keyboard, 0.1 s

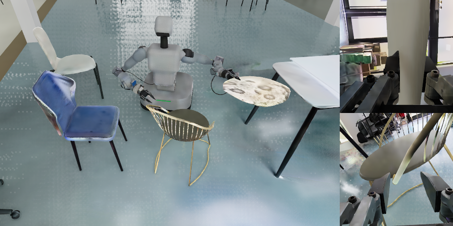R -126 1190 1586, 75 18 -63, -65 34 -68, 41. L 533 922 1485, 39 -21 -90, -8 -98 20, 17. Camera 1707, 1 64 77, 100 -2 0

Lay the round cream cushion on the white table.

R> d1 f2 s2 i2 x1 L> d23 r1 w3 q3 x17
